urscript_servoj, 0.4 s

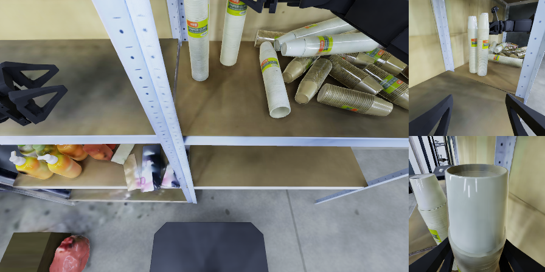R joints -72 30 70 -60 -74 45 10, 711 -53 218, 31 94 -13, 95 -31 -2, 48. L joints -2 -61 0 91 58 -54 4, 497 326 144, 57 -82 1, -82 -57 0, 67. Torso joints 12. Base. Camera 217 23 406, 49 0 -87, 0 -100 0
servoj([-1.2506, 0.5321, 1.2196, -1.0486, -1.2936, 0.7877, 0.1825]) # right
rq_move(133) # right
servoj([-0.0291, -1.0578, -0.0065, 1.5823, 1.0086, -0.9484, 0.0650]) # left
rq_move(83) # left
set_torso([0.012])
set_base([0.000, 0.000, 0.0000])

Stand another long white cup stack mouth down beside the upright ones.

servoj([-1.2442, 0.4642, 1.2196, -1.0101, -1.2588, 0.7685, 0.1556]) # right
rq_move(161) # right
rq_move(81) # left
set_base([0.000, 0.000, -0.0004])
